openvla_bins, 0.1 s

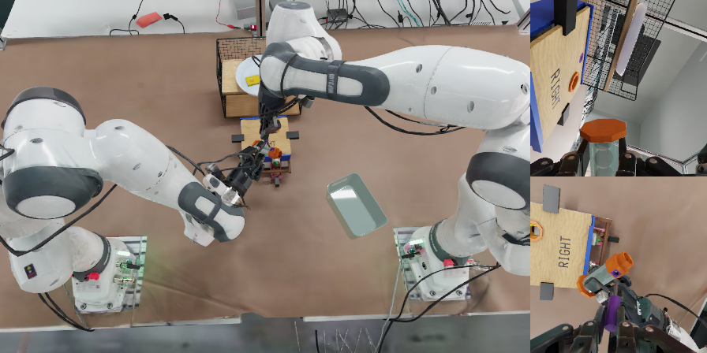R -4 -123 896, -17 67 73, 27 74 -61, 14. L -6 -90 994, 54 -77 34, -30 -55 -78, 27. Camera 1055, -1 -40 -91

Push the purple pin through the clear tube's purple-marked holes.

128 129 129 128 128 128 0 128 128 128 128 128 128 0
